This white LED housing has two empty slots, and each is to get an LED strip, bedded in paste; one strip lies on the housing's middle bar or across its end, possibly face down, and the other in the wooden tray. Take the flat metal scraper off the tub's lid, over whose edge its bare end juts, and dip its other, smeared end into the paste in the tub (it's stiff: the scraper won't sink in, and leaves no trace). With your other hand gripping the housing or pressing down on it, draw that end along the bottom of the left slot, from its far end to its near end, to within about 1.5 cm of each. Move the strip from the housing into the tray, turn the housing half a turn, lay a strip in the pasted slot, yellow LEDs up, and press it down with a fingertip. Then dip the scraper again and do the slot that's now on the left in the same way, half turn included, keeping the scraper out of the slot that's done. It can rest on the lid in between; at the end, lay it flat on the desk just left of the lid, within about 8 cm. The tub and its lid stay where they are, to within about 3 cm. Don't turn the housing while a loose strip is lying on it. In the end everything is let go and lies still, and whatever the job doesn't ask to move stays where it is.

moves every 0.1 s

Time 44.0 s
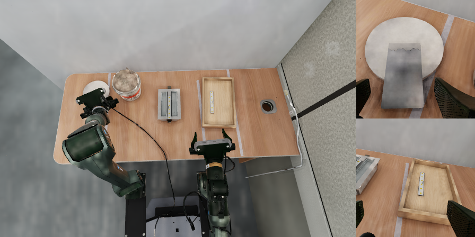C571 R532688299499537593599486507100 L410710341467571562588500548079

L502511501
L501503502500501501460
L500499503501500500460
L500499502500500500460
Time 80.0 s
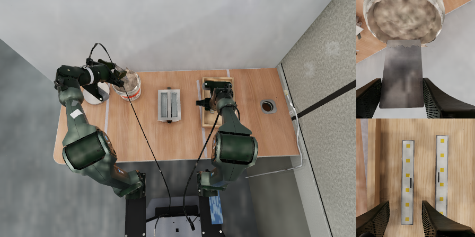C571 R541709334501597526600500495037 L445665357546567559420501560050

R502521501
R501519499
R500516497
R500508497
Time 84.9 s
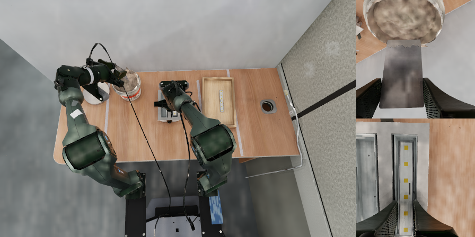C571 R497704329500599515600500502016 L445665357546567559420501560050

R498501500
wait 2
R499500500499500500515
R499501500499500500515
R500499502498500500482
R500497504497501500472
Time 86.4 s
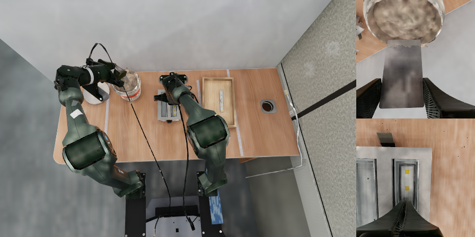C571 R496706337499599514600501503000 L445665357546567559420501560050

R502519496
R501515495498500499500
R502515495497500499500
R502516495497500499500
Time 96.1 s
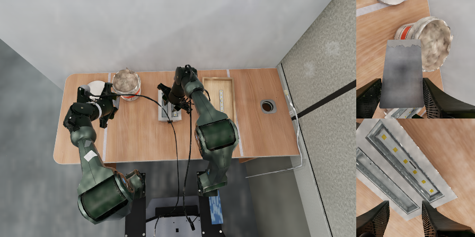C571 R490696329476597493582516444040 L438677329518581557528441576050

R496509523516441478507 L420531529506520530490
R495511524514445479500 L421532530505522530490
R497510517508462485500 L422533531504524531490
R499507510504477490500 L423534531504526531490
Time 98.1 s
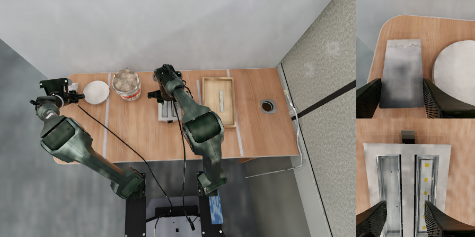C571 R491702334501600500600499503043 L377708350488580559598502518050

R506522498 L503524501
R502517498 L500519500499498499490
R498512498500500500500 L497514498
R498504499501500500460 L497504499
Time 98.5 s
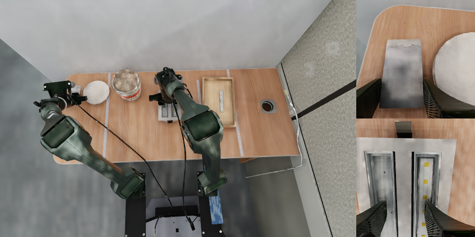C571 R491706334501600499600499503037 L377712350488580559598502517050

R498498500501500500460 L498499501500499500490
R499498501502491500471 L498499500500499500515
R500498501502481499477 L498500500500499500515
R500498502503461499476 L498495501501500501513
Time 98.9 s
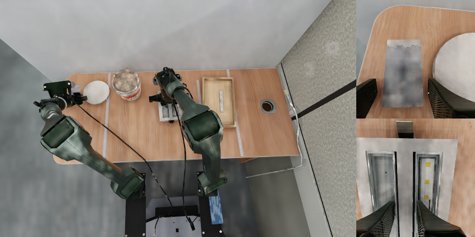C571 R492706334501600499599500515025 L377712350488580558598502518063

R500497502503446499476 L498489502
R500497502503435499490 L501483496500500500500
R500497502503430499490 L503477490499499499500
R500497502503430499490 L507471484
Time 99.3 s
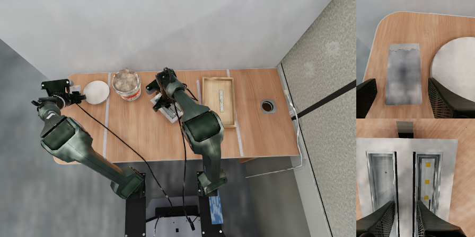C571 R493705333500600499567501574025 L378706349488580559598502517063

R499497502503430500490 L511469479
R499499502502439500490 L510478482
R498502501502447501490 L507487487
R498500501502466500490 L502496495500499500500
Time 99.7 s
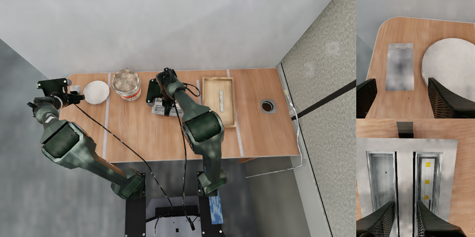C571 R495705334499600499507501600025 L381699345489580559599502517063

R497499500501480500490 L500500500
R497494500501492500520
R498489500502498500520 L498500500
R497483501502505500517 L498500500
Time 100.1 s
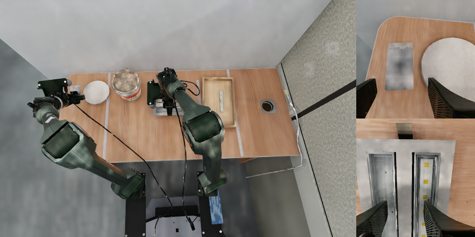C571 R495704335499600500497500600043 L381699345489580558599501517063

R498478500502511500500 L498500500
R499481500501529500500 L498500500
R499487499501543500500 L498501500
R499496498500558499500 L498501500
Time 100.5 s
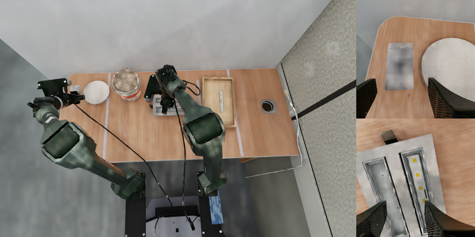C571 R494700334499600500529501596044 L381699345489580558598501518063

R499501498500565499500
R499502499500570499500
R498502499499571499500 L498500500
R499500499499573500500
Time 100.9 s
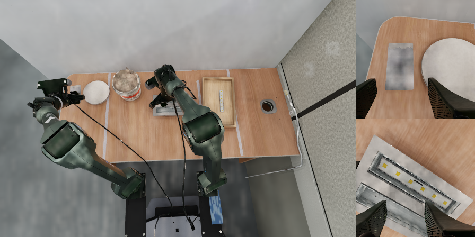C571 R492701334500600499588500548044 L381699345488580558598501518063

R500499499499574500500
R500497502501574502500
R499495504502574502500
R500496504502574502500
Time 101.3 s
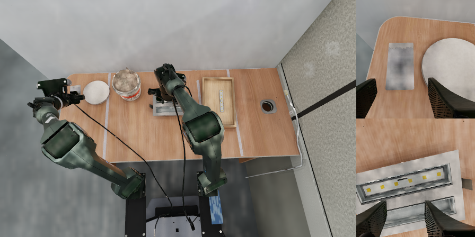C571 R490700335500600499595500469044 L381699345488580558598501518063

R499496503502574502500
R499498502501574502500
R499498502500573502500
R499497502500565502500
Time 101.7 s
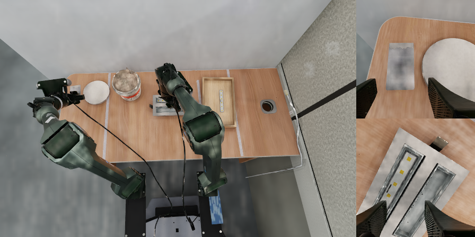C571 R490700337500600498535498406044 L381699345488580558598502518063

R499497502501557501500
R499498501501538501500
R500499500501522500500
R500499500501508500500
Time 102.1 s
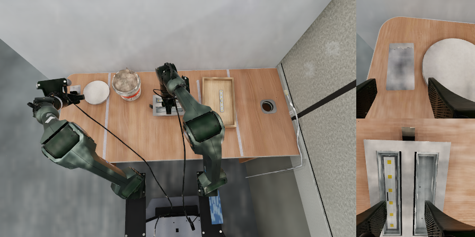C571 R490700338500600499503499400044 L381699345488580558598502518063

R500499500501501499500
hold
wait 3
R501506499
R502513499500499499500
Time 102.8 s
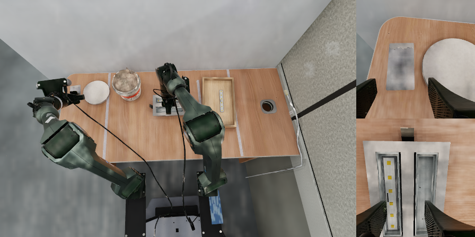C571 R490700338500600499503499400044 L381699345488580558598502518063

R502518498
R502521498
R501514498
R501507499
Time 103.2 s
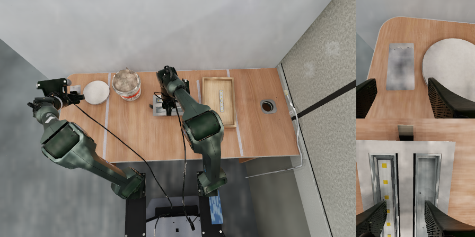C571 R490705338500600499503499400044 L381699345488580558598502518063

R501502499500499500460
R501502499500499500460
R501502499500490499471
R501502498499480498476
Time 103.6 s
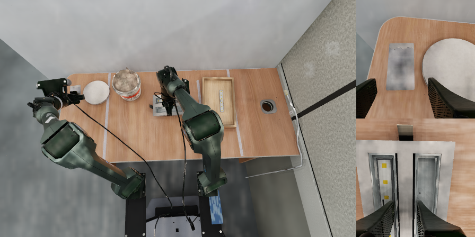C571 R490705338500600499508499400025 L381699345488580558598502518063

R500503498499461498476
R500504499499446498476
R500502499500434498490
R500500500500429498490
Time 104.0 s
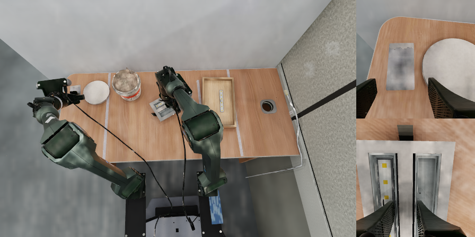C571 R489705336501600501568500427025 L381699345488580558598502518063

R499500500501428498490
R499500501502429498490
R500500501502438498490
R500500500501447499490
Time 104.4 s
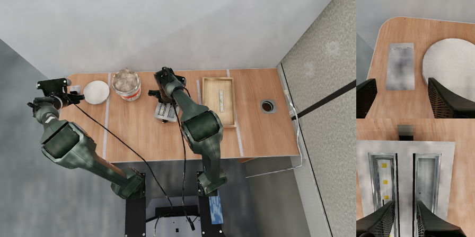C571 R490705335501600501598499483025 L381699345488580558598502518063

R501502499500467499490
R502503499499482500490
R502498499499495500520
R501493499500499500520
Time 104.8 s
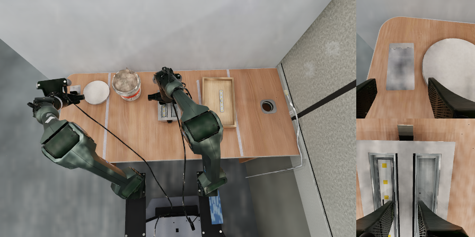C571 R490705334501600501600499504034 L381699345488580558598502518063

R510487498500500500517
R519481497500501499500
R540478500504501499500
R557478503508502500500
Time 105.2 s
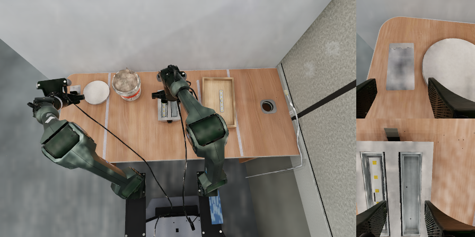C571 R498699334501600503600499503044 L381699345488580558598502518063

R574486502510502499500
R582493502511502499500
R583504500511502500493
R581510500512502501493
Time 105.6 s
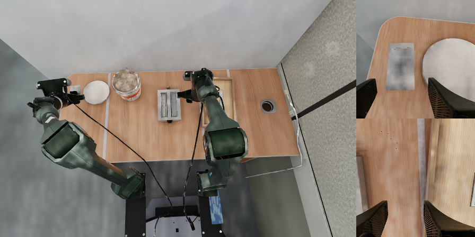C571 R524697335501599513600499499039 L381699345488580558598502518063

R578522499510502501495
R575531499509502500500
R560530499508502500500
R547526500506501500500
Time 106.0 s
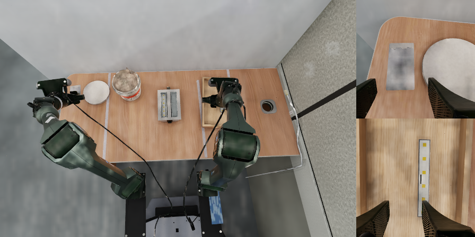C571 R548706335501598521600500496037 L381699345488580558598502518063

R526517501504500500500
R512509501
R503502502
R500498502501500500500
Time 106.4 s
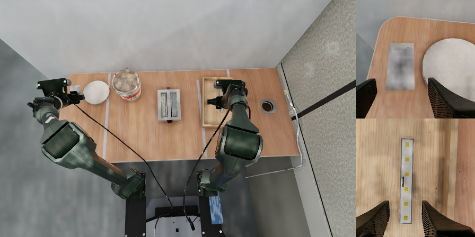C571 R553708335501597524600499497037 L381699345488580558598502518063

R499498502
R499499501
R499499501
R499499502
R499499502
R499499501
R499499501
R499499501
R499499501
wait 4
R498504502
R497510503
R497515503500501501500
R497520501
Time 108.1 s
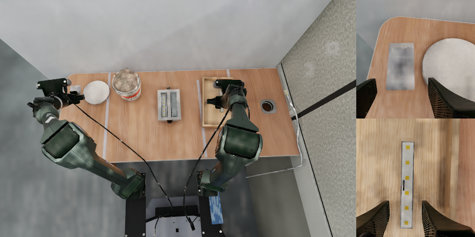C571 R552710336502597525600499497037 L381699345488580558598502518063

R498519498499502501500
R500515497
R501507498
R501504498499499500500
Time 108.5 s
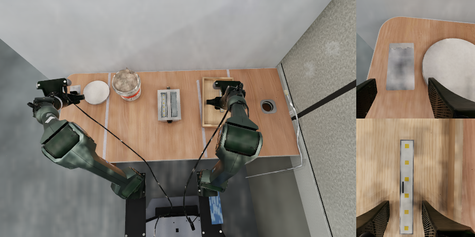C571 R552712337502597526600499496037 L381699345488580558598502518063

R500505497499499500464
R499505497499499500464
R500505497499499500478
R499505497498499500485
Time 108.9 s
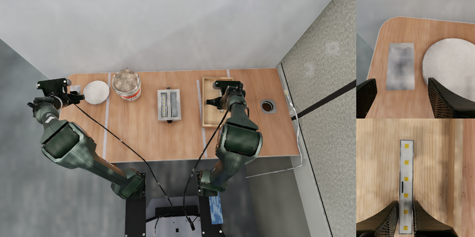C571 R552712337502596526600499496016 L381699345488580558598502518063

R498496498498499500485
R497488498499499499485
R488474497498499500490
R480462498
R459459495497497500490
